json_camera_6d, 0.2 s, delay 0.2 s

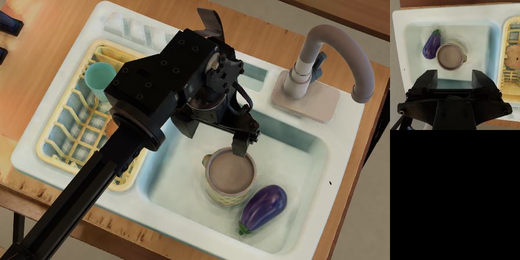R 22 3 589, 14 40 91, -90 -33 28, 50. Camera 741, 0 -32 -95
{"arm": {"position": [0.022, 0.003, 0.589], "rotation": [-0.409, 0.858, -0.310, -0.901, -0.327, 0.284], "gripper": 0.050}}

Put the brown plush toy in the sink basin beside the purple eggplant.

{"arm": {"position": [-0.013, -0.002, 0.600], "rotation": [0.182, 0.891, -0.416, -0.960, 0.252, 0.119], "gripper": 0.050}}
